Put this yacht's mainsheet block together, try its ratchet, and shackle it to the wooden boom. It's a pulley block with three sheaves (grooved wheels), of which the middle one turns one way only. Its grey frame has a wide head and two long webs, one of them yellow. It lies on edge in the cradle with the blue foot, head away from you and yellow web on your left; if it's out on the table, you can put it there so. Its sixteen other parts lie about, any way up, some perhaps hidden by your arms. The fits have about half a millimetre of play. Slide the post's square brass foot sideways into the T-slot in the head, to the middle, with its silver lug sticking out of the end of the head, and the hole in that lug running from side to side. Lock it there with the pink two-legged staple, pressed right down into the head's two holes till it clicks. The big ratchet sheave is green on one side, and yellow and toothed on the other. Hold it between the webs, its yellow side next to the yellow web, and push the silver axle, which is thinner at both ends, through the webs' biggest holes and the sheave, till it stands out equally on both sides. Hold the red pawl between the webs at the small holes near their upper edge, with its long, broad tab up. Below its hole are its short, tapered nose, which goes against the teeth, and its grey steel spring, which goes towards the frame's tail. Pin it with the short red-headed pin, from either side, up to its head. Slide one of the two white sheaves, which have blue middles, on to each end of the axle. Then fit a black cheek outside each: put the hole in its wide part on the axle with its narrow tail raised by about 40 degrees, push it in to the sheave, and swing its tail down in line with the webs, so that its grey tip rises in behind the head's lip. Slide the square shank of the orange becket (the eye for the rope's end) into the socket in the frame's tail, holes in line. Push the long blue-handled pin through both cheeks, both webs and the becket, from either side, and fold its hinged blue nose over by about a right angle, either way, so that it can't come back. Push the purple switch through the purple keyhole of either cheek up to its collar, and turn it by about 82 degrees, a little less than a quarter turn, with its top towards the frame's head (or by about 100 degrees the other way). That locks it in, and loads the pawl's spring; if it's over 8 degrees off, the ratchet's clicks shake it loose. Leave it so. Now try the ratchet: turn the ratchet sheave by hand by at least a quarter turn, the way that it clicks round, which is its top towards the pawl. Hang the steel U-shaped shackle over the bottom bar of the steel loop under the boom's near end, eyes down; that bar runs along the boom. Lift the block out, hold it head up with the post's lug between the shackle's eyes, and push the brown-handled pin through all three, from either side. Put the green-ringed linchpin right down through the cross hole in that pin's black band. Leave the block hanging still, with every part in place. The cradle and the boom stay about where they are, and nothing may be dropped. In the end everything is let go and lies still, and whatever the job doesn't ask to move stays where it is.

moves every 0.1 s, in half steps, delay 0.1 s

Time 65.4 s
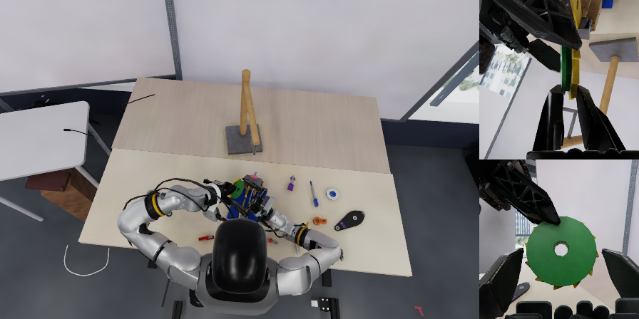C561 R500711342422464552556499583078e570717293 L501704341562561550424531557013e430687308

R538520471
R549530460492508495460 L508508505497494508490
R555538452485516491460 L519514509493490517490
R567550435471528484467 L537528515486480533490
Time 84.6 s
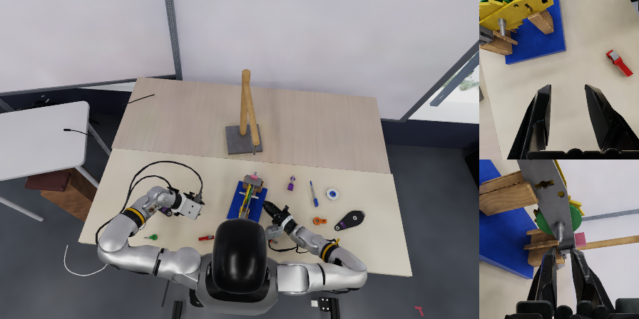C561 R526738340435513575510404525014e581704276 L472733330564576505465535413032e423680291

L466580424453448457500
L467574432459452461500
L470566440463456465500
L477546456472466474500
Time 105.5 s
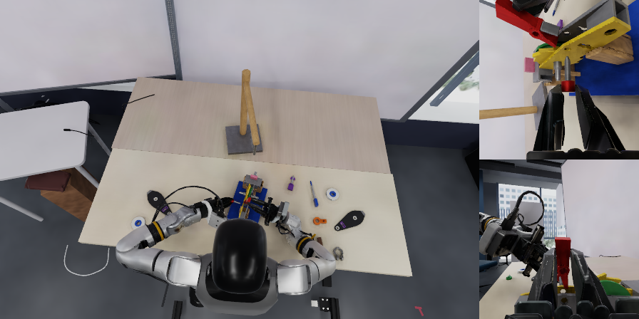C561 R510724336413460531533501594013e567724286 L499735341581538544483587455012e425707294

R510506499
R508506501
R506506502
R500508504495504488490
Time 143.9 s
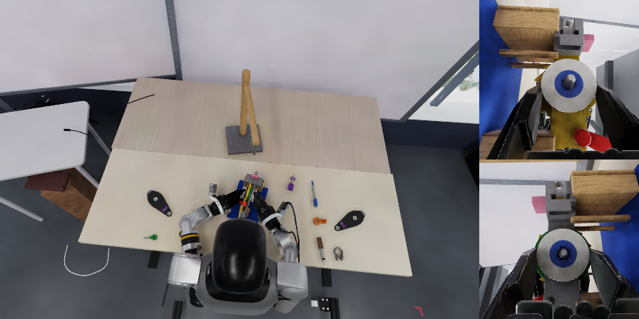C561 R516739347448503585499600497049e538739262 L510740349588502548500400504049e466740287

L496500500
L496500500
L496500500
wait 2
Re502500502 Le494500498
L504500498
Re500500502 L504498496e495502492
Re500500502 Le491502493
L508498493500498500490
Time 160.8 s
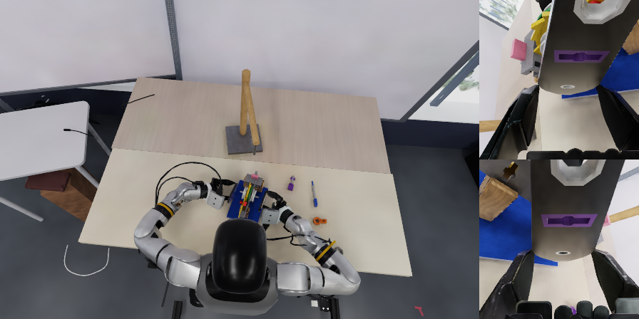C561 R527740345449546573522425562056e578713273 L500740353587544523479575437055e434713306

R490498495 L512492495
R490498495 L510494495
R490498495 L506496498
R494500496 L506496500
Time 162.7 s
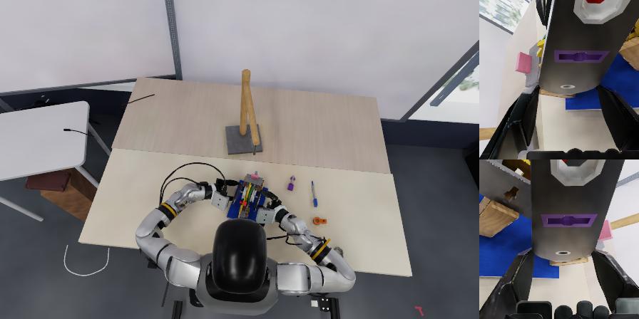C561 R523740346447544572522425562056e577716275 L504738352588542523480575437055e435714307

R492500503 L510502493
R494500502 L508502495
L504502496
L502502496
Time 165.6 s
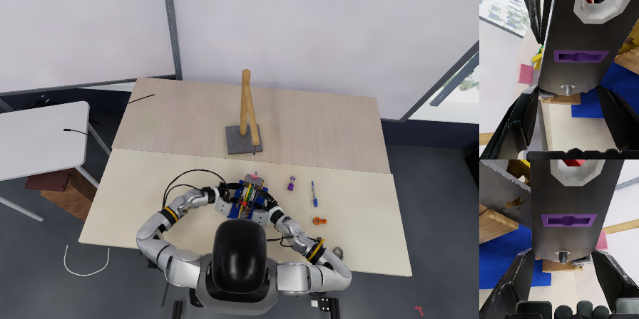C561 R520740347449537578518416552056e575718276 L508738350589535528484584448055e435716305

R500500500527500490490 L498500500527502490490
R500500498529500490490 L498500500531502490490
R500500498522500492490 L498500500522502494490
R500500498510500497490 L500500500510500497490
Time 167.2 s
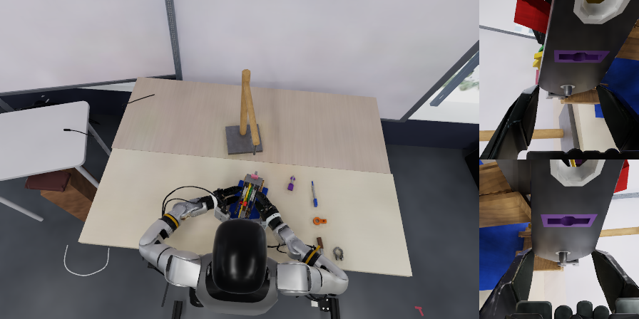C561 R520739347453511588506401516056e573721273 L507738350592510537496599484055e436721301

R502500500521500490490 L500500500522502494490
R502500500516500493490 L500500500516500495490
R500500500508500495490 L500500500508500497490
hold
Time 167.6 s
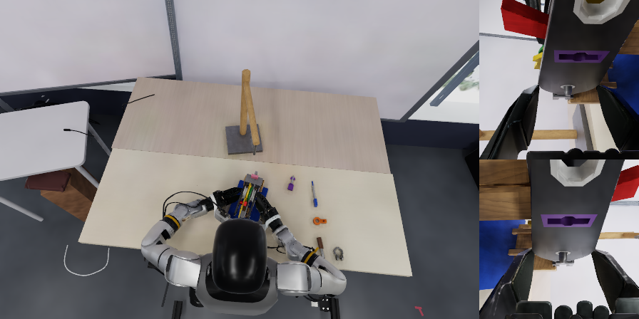C561 R520739347453503588501400504056e572723273 L507738350593501537500600496055e437722301

hold
hold
R500500500502500500514 L500500500500500500514
R500500500500500500508 L500500500500500500508
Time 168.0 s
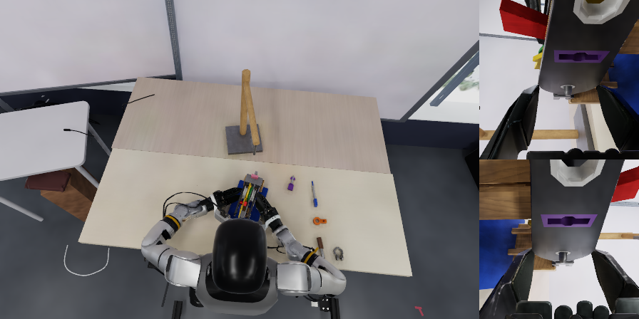C561 R520739347453502588501400503057e572723273 L507738350593501537500600497057e437723301

hold
hold
hold
hold
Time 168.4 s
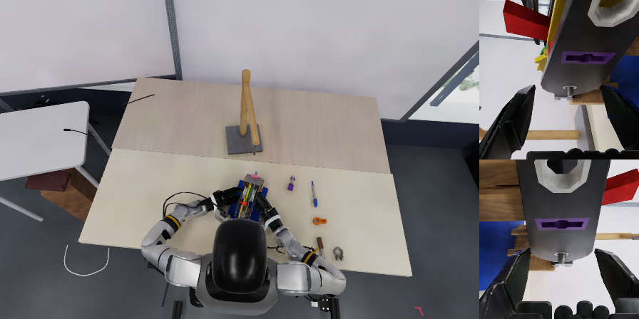C561 R520739347453502588501400503064e572723273 L507738349593500537501600497063e437723301

hold
R507500491 L490502497
R513500481 L479500493
R522498466498502502500 L459498485
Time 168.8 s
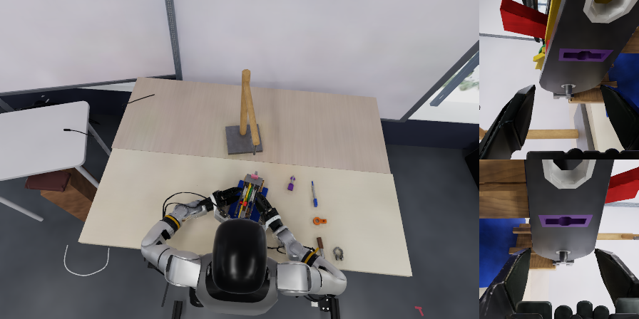C561 R521740346453503588500400503064e573722272 L507738350593501537500600497063e437722300

R529494458496502502500 L446498476
R544498465482508497488 L463494483
R554500476467512492488 L485494491
R565504483451518490494 L498496498
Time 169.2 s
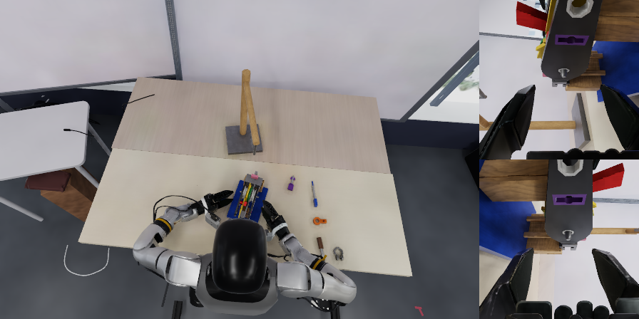C561 R527741339455512589497401511056e577715267 L499738347593501537500600497063e433720297

R573510487441520488500
R581512486433524487500
R585514486429526487500
R589516485427526485500
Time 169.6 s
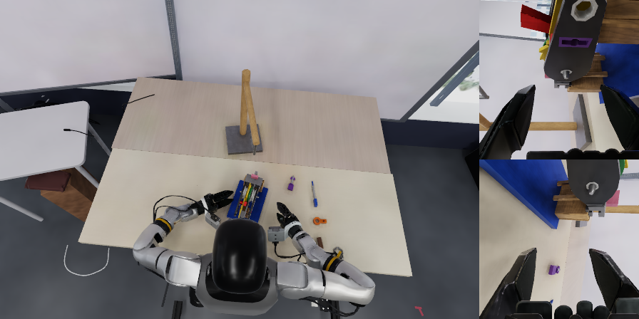C561 R542744336469548582489413547052e582698267 L500738346593500537501600497063e433720297

R589516485427528487500
R589516485429528487500
R589514487431528485500
R589514487435526485500
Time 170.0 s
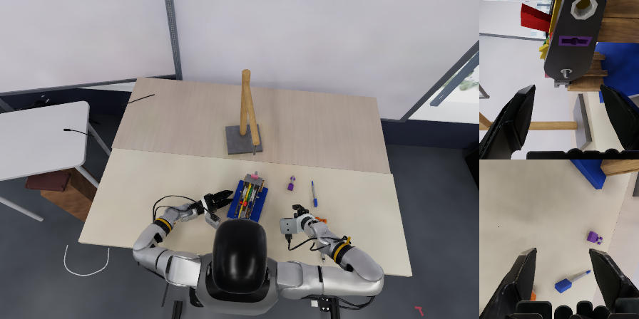C561 R557746332486582555491443582052e582685271 L499738347593500537501600497063e432720297

R595518481433526483500
R598524473432524479500
R594522473436524479500
R580520474449520482500
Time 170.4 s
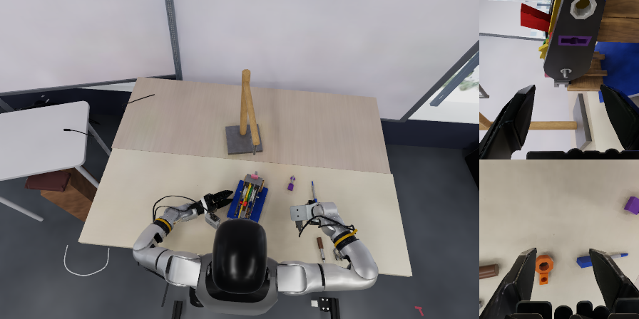C561 R569748331498598522498478598052e582693276 L499738347593501537500600497063e432720297

R565514479461516485500
R541508487477512490500
R524502494492508495500
R514498497
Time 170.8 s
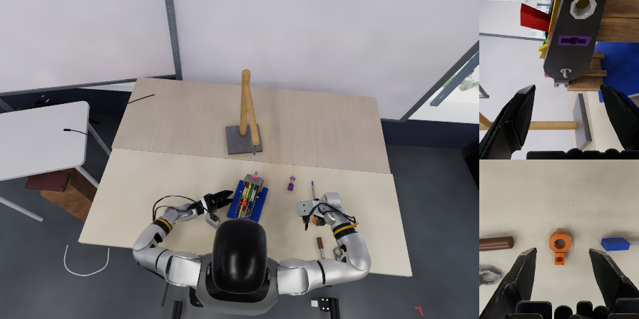C561 R577751328506600501503499600052e581697282 L499738347593501537500600497063e432719297

R510496501
R510494503
R510494505
R508496503
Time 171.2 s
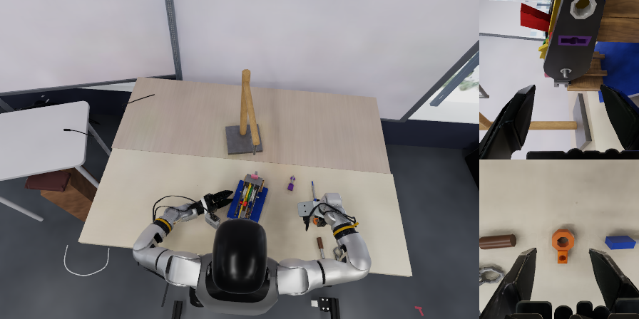C561 R578751327507600500504500600052e582697281 L499738347593501537500600497063e432719297

R504498504
hold
hold
hold
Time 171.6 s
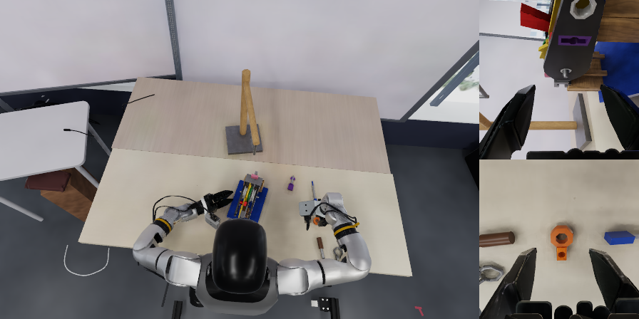C561 R579750328507600500506499600052e582697281 L499738347593501537500600497063e432719297

hold
R500522500500498504500
R502546500500498506500
R504550498
R506542498
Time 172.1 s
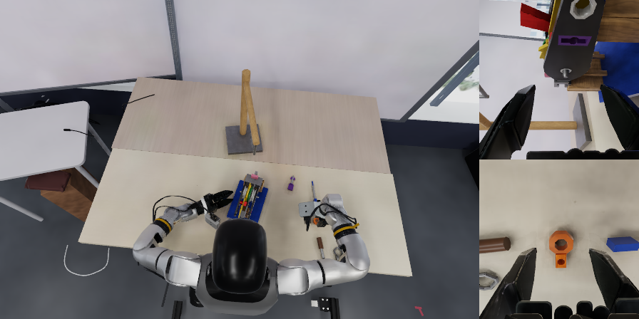C561 R579755328504600501505499600052e581699282 L499738347593501537500600497063e432719297

R506528498
R504524496
R502516494
R500510494e500494504
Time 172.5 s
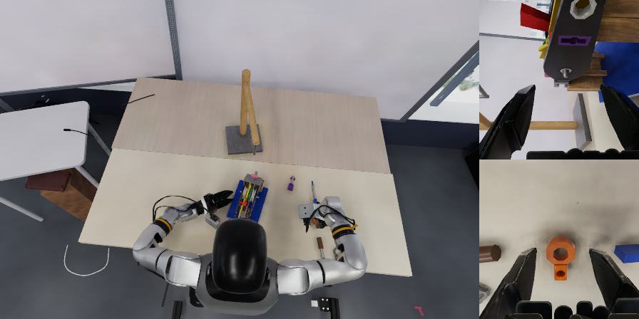C561 R579759328504600501505499600052e581701282 L499738347593501537500600497063e432719297

R500506496498500500464e500492504
R500504496496500502464
R500504496496500502477
R500504496498500502489
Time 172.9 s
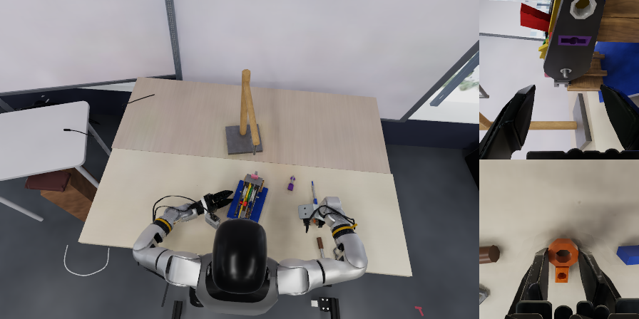C561 R580760328505600501505499600028e581700282 L499738347593501537500600497063e432719297

R498502496500500500489
R498502496498500500489
R498488496
R498474498
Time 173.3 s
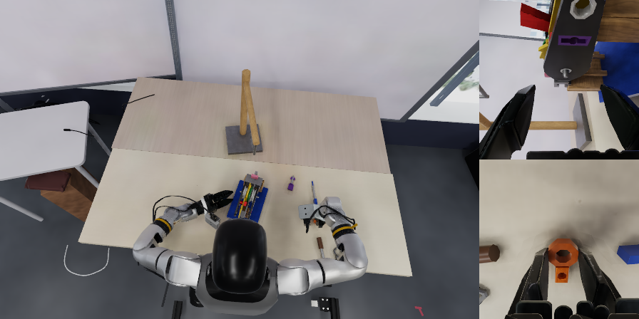C561 R580760328505600501505499600028e581700282 L499738347593501537500600497063e432719297

R500450500
R500430504
R498448506
R496474504
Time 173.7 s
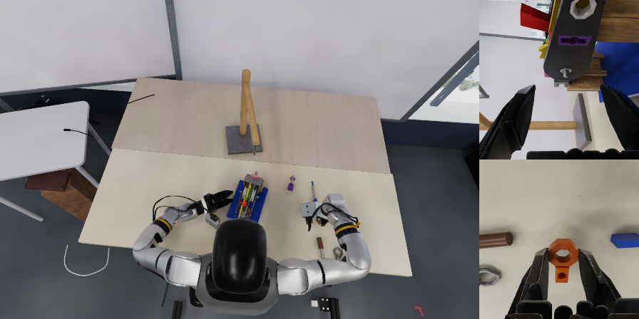C561 R580752327505600499505501600028e581697282 L499738347593501537500600497063e432719297

R498492504
R500492504
R500492504
R500492504
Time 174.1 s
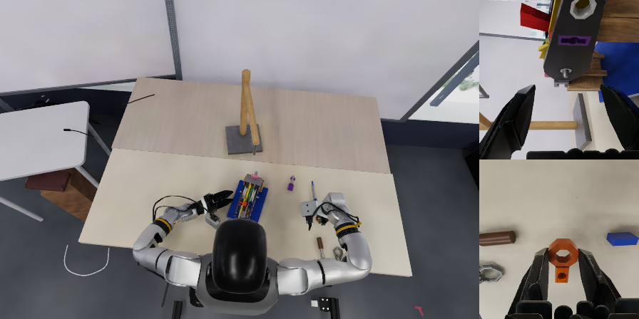C561 R579751327504600499505501600028e582696282 L499738347593501537500600497063e432719297

R502496504
R502496504
hold
hold
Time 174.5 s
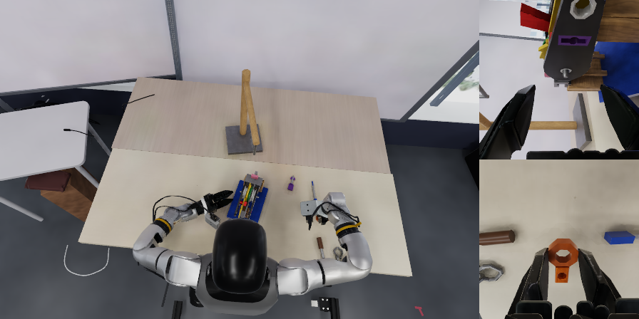C561 R579750328504600500505500600028e582695281 L499738347593501537500600497063e432719297

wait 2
R483496489511492507490
R462492479519484513490
R436488471530472520490
R416482474536466525490
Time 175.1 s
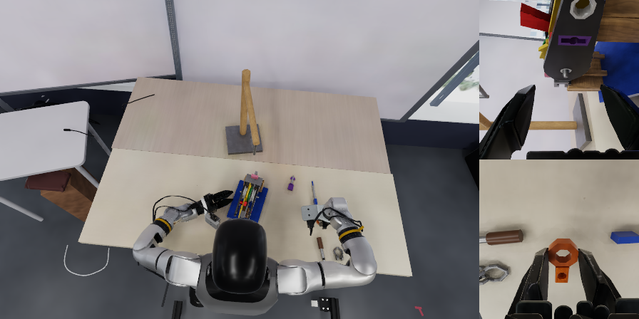C561 R578750324502600506501494600028e582690277 L499738347593501537500600497063e432719297

R414480474536464527490
R408482477534466532490
R403486467537466535490
R404488451535466536490
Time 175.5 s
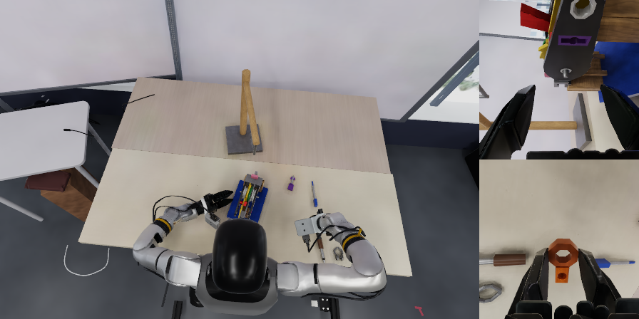C561 R566745321488595527482471594028e577672272 L499738347593501537500600497063e432719297

R402490443539460537490
R399492439539458537490
R401496441539456535490
R402500443539456535490
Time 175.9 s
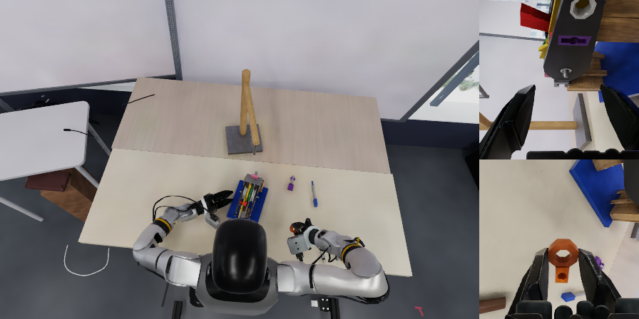C561 R549741316461579547468441574028e574667269 L499738347593501537500600497063e432719297

R401502457541454535490
R402496471545454535490
R403498485546454533490
R405500493546456533490
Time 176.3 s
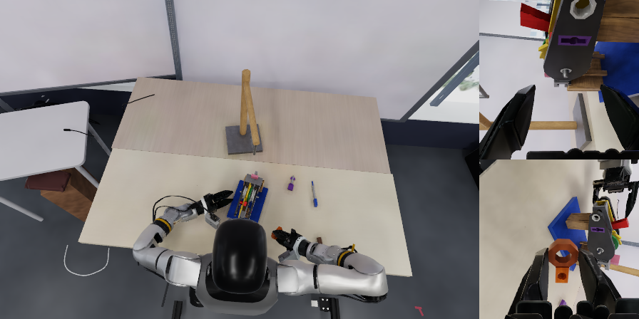C561 R531740311432554550466417544028e578675270 L499738347593501537500600497063e432719297

R416502500542460529490
R428506505540462525490
R438504506536466521490
R444506504530470520490
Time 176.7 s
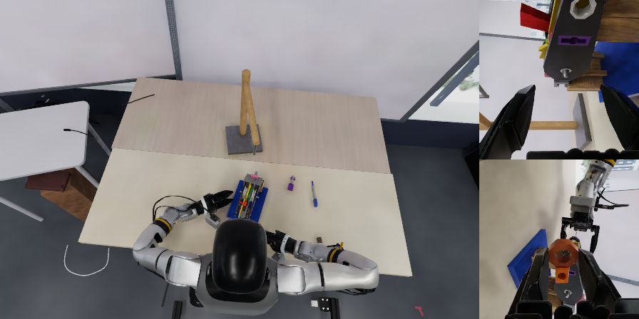C561 R516739314413526542476404510028e582692275 L499738347593501537500600497063e432719297

R450506502525474516490
R452504501523474516490
R460504499519476515490
R464506497517480513490
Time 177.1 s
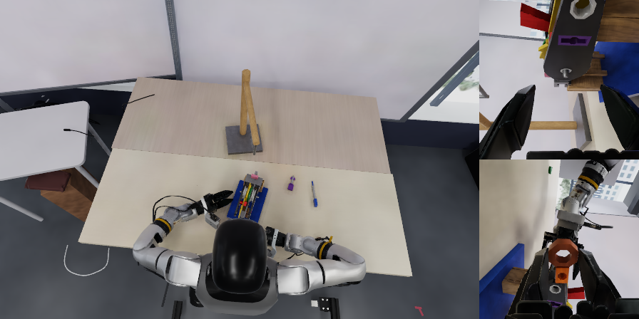C561 R506739316405510531486402489028e580704281 L499738347593501537500600497063e432719297

R473504494511484511490
R479502493507488508490
R487502491500492506490
R491500487498494504490
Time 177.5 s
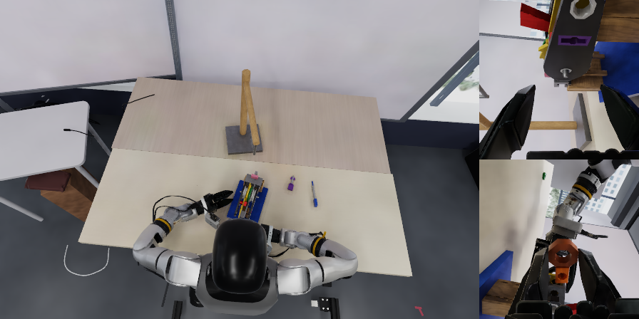C561 R502739317403504524491403479028e578709284 L499738347593501537500600497063e432719297

R493500486496496504490
R493500486496496504490
R493498488496498504490
R493498488496498504490
